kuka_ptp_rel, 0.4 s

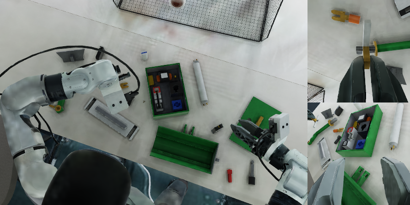R joints -27 -72 5 25 61 44 75, 296 -234 151, 41 84 -35, 62 -54 -57, 37. L joints -89 59 -72 -10 15 10 -91, 309 138 115, 19 17 -97, -67 74 0, 6. Camera 83 -81 889, 26 10 -96, 33 -95 -1

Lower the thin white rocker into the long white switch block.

R: GRIP(35.9)
L: PTP_REL {A1 -7.46, A2 -25.64, A3 -5.23, A4 18.63, A5 -0.51, A6 -0.73, A7 2.11}
L: GRIP(0.0)
